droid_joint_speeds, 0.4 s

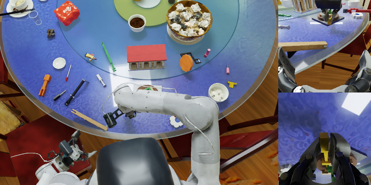R joints -153 93 143 -88 6 -38 51, 364 47 46, 2 3 -100, 87 49 3, 15. L joints 156 -59 -107 -123 80 -36 40, 222 226 77, 69 -72 3, -72 -69 0, 126. Camera 58 -22 1139, 36 1 -93, 1 -100 -1

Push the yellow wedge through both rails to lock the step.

[0.01, -0.06, -0.02, -0.02, -0.04, -0.03, -0.02, 1.00, 0.00, 0.00, 0.00, 0.00, 0.00, 0.00, 0.00, 0.00]
